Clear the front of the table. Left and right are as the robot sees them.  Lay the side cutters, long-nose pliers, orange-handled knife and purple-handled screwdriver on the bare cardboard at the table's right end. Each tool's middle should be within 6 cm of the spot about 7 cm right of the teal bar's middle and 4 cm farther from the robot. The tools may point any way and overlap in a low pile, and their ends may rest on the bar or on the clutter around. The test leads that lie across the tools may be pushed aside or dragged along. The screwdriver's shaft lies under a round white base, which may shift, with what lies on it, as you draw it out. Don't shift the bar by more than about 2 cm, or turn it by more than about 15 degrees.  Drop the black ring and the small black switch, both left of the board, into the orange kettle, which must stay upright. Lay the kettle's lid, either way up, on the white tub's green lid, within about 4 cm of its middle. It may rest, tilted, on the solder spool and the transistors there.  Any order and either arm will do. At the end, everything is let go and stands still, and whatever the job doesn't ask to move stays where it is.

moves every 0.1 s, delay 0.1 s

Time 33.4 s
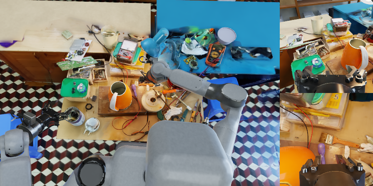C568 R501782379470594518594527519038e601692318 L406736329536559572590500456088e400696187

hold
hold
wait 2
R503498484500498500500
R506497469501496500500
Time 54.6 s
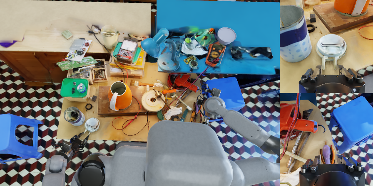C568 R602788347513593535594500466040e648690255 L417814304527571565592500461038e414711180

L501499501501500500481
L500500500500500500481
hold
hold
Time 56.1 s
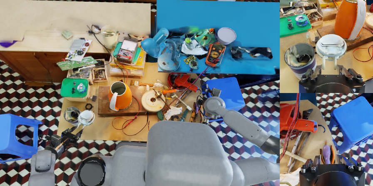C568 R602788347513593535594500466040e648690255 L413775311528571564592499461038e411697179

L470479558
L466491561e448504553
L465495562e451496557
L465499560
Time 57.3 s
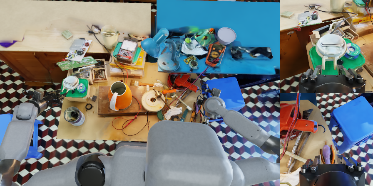C568 R602788347513593535594500466040e648690255 L386778363528570566592500461038e376692229

L498508497499499500514
L499503498499499500512
hold
hold
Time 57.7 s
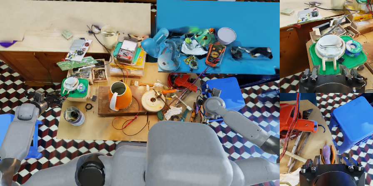C568 R602788347513593535594500466040e648690255 L385780363527571565592500461051e376692230

hold
hold
L496489490500497500500
L492479480499495500500
L505476473497487500500
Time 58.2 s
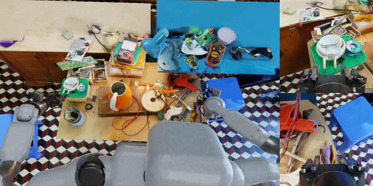C568 R602788347513593535594500466040e648690255 L383776359524572565594499465051e378695224

L520478472495480501500
L546487475494478500500e513508471
L557495482494477500500e502495493
L563504479492476501500
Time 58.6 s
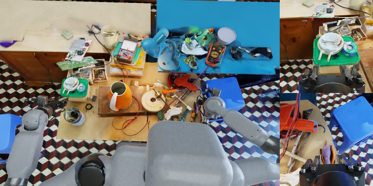C568 R602788347513593535594500466040e648690255 L392771350502577564600499498051e382698215

L566507475491474501500
L571506474490472501500e476479566
L575507471489470501500e470452610
L569515467487471501505e479428641
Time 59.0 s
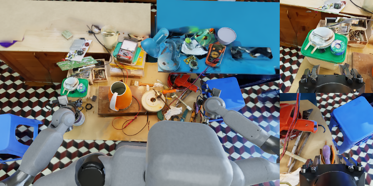C568 R602788347513593535594500466040e648690255 L412771347482580557595498532051e379692233

L558521465486475502505e504415656
L538528476488481502500e522433635
L517526488492486504500e531454601
L496531505495486504500
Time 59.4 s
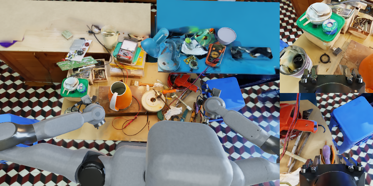C568 R602788347513593535594500466040e648690255 L428780339468587538582505558056e379672276

L489540510494483501500
L482545516497489501500
L480545518
L480539511
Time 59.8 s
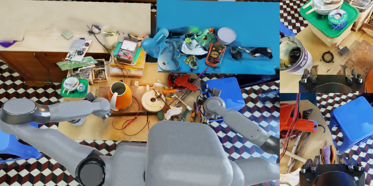C568 R602788347513593535594500466040e648690255 L424794343463588529573508568056e386671293

L484531508e500520504
L491517504e498515499
L496507501
hold
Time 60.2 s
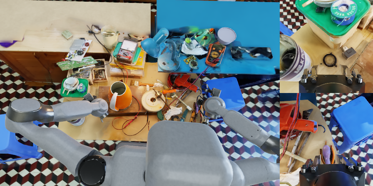C568 R602788347513593535594500466040e648690255 L419804346462588528572509569056e387677295

hold
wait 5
L498507503
L496514506
L494518506499500500506
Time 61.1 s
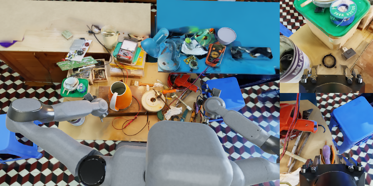C568 R602788347513593535594500466040e648690255 L418807347462588529572508569056e388678296

L494518506499500500506
L494516505e501512502
L494514504e500512500
L496510501
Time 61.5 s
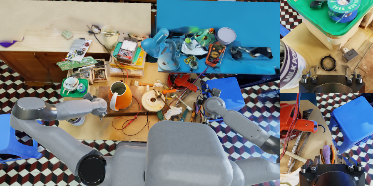C568 R602788347513593535594500466040e648690255 L416813349462588528572509568061e389681298

L498506501
L500502501501500500464
L500500501501500500464
L500500500500500500474
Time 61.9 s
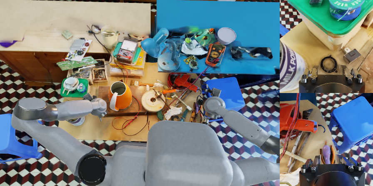C568 R602788347513593535594500466040e648690255 L415814350462588529572509569045e389682298

L501501499500500500481
L501501499500500500481
L501501499500500500481
L505490496
L510479492
L517461489
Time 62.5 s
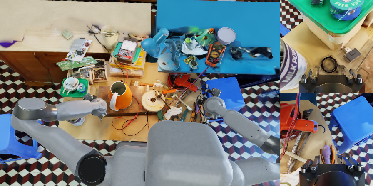C568 R602788347513593535594500466040e648690255 L417811348462588528572509569045e388681296

L521450486
L520451490501510499490
L516456494502519500490
L508462494502523500490
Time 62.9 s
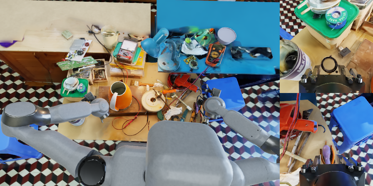C568 R602788347513593535594500466040e648690255 L423793344465587534581510559045e382676284

L507464495503526500490e473505432
L505465496503526500490
L506466496503525499490
L507465500503525499490
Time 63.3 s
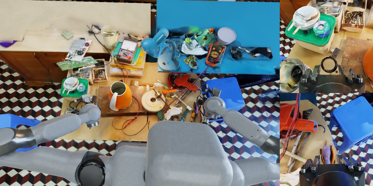C568 R602788347513593535594500466040e648690255 L425779343480586547597510523045e375680257

L508464502504525499490
L510463506505526500490
L511465506504526500490e504482467
L515468509504526500490e500448492
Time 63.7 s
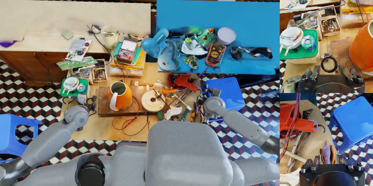C568 R602788347513593535594500466040e648690255 L429766344500584555599509487045e375687233

L519472508502529502490e500438503
L524474511502533503490e501452508
L528475513502535503490e500472511
L526481514502532503490
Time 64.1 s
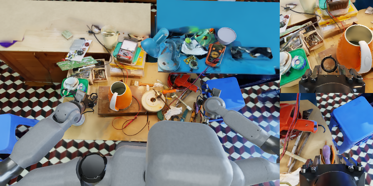C568 R602788347513593535594500466040e648690255 L439756348521582554585512449045e375675234

L523485517502527502490
L524487518502526501490
L525488519503526501490
L526491519503526501490
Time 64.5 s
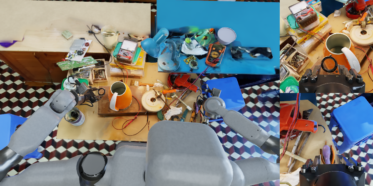C568 R602788347513593535594500466040e648690255 L449752353539581544558515420045e374676244

L529494518503526501490
L528500517503526501490
L529505516503527500490
L527510514502524500490
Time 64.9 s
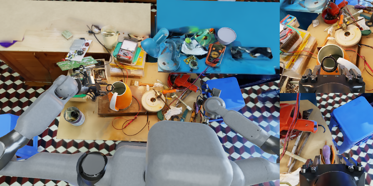C568 R602788347513593535594500466040e648690255 L461752359552580528522519404045e374681260

L525514513502521500490e510501543
L520514510501512500490e508493531
L513511508501503501490
L508505504501500500516
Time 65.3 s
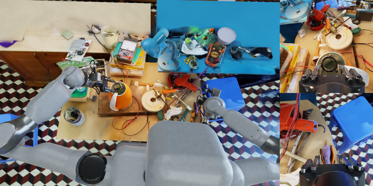C568 R602788347513593535594500466040e648690255 L469757363556580520505521402045e377683273

L504501500500501500516
L502499500500501500513
Le500495501
Le500495500
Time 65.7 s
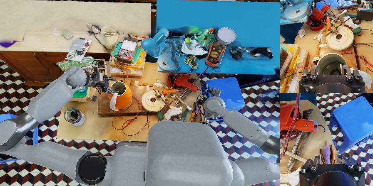C568 R602788347513593535594500466040e648690255 L470758363556580519504521402059e377683274

L501498501
hold
hold
hold
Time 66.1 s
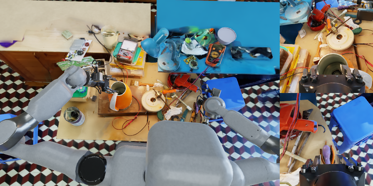C568 R602788347513593535594500466040e648690255 L470758363556580519504521402059e377682274

hold
hold
hold
hold
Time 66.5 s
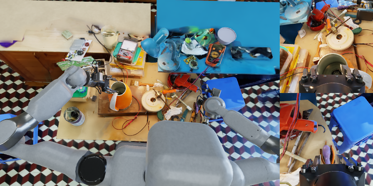C568 R602788347513593535594500466040e648690255 L470757363556580519504521402059e377682274

L485495499500500501500
L470491498499500503500
L449494501498501510500
L440498503498502516500
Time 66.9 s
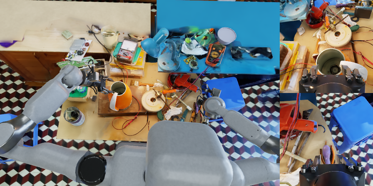C568 R602788347513593535594500466040e648690255 L460756361551584516500519402059e377681272

L437512506498502518500
L439525506497503518500
L448542503496503519500
L456551503496503519500
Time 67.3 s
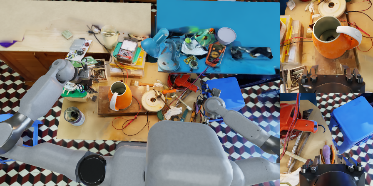C568 R602788347513593535594500466040e648690255 L435765363528595512491515401059e378681274

L471562499495504519500
L480567498495503519500
L490562497496503517500e517502538
L492556497496503515500e519501538
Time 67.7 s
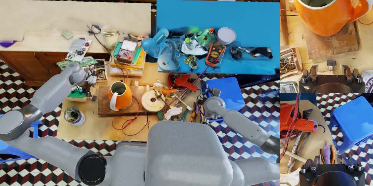C568 R602788347513593535594500466040e648690255 L427786364506600506485507401059e381682284

L491542498497503512500
L493533499498502510500
L495519498498500506500
L499508498
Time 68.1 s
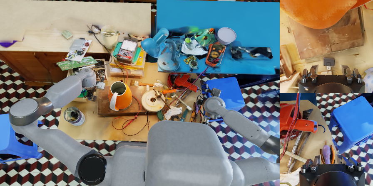C568 R602788347513593535594500466040e648690255 L425802364490599503481501402059e387683295

L497501500
L498501499
L499501498
L499501499
hold
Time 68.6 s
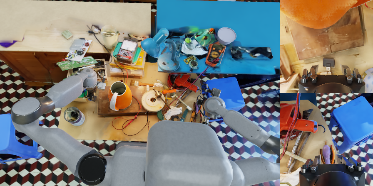C568 R602788347513593535594500466040e648690255 L425803363489599502481500402059e388684296

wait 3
L499508501500501499500
L498516501500503499500
L497521501
L497521501e508499511
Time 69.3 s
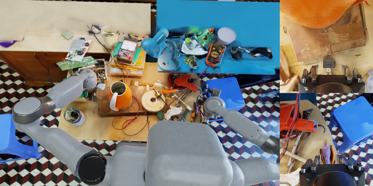C568 R602788347513593535594500466040e648690255 L424808364490600503479500402059e389685298

L497518501e508496511
L495514501
L497508502
L499505500
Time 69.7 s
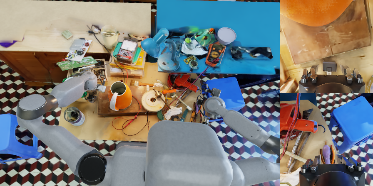C568 R602788347513593535594500466040e648690255 L423813364490599502479500402059e391685301

L500502500500501500460e503493505
L500500500500501500460e504491505
L498498502501500501469
L499498502501500501482
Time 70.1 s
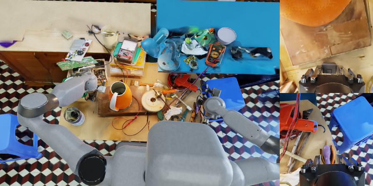C568 R602788347513593535594500466040e648690255 L423814364490599502478500402037e392684302

L501499500500500500482
L501500500500500500482
hold
hold
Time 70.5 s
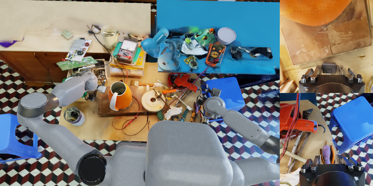C568 R602788347513593535594500466040e648690255 L423814364490599502478500402037e392683302

hold
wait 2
L503488499
L505475499
L509457500501500496490
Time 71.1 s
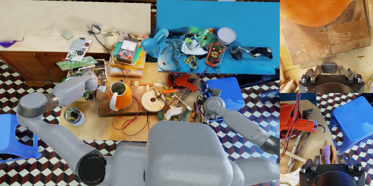C568 R602788347513593535594500466040e648690255 L424811363489599502479500402037e391682300

L512446499502499491490
L515437500503497486490
L517434499504496484490
L516431500505496483490
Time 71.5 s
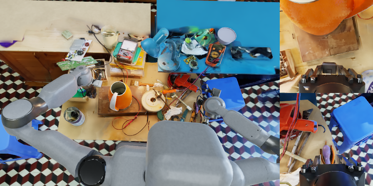C568 R602788347513593535594500466040e648690255 L430787362506600505483506402037e383676288

L516431499504496482490
L519432501504496483490
L522434502504496483490
L534444503504496483490
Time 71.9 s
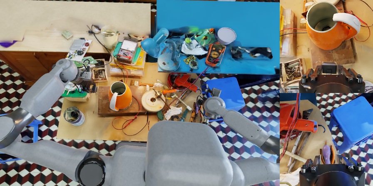C568 R602788347513593535594500466040e648690255 L438760361530595510491513401037e378675274

L542453505504496484490
L552480503504497485490
L555502502504497485490
L546521494500498488490
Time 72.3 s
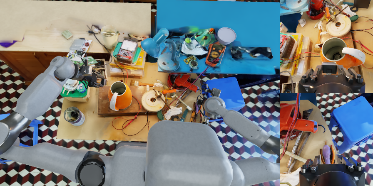C568 R602788347513593535594500466040e648690255 L455749364548586518500521402037e377675271

L537525493500499491490
L525521495500499496490
L518516494
L510507497499501500516
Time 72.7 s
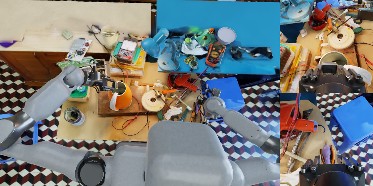C568 R602788347513593535594500466040e648690255 L469757363556580521505522403037e377676274

L503503497499501500516
L500501499500500500513
hold
hold
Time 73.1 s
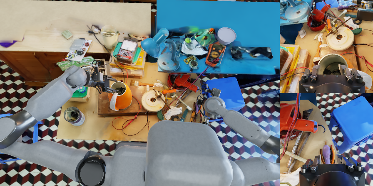C568 R602788347513593535594500466040e648690255 L471757363556580520504521402051e378676275

hold
hold
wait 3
L491488497
L483476495
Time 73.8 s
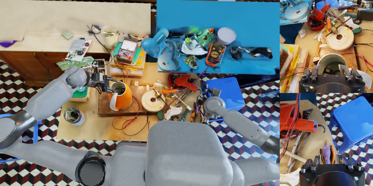C568 R602788347513593535594500466040e648690255 L469757361556581519504520402051e377677273

L476464496
L475460495
L478465496
L483471498
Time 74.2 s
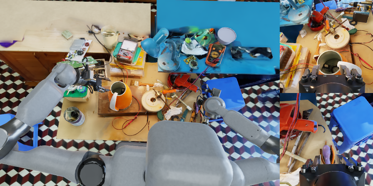C568 R602788347513593535594500466040e648690255 L460743358556580519504521402051e375677265

L491484500
L496493503
hold
hold
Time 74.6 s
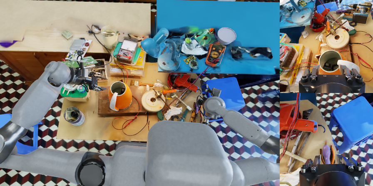C568 R602788347513593535594500466040e648690255 L458740358556580520504521402051e375678263

hold
hold
hold
hold
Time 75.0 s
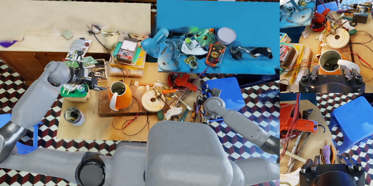C568 R602788347513593535594500466040e648690255 L458739358556580520504521402051e375678263

hold
hold
hold
hold
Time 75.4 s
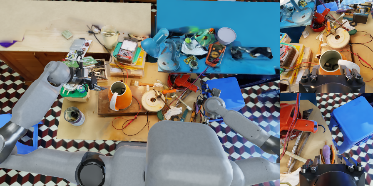C568 R602788347513593535594500466040e648690255 L458739358556580520504521402051e375678263

hold
hold
hold
hold
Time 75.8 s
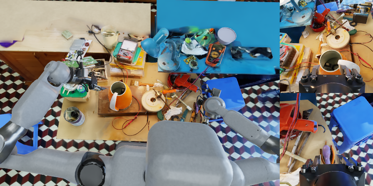C568 R602788347513593535594500466040e648690255 L458739358556580520504521402051e375678263

done
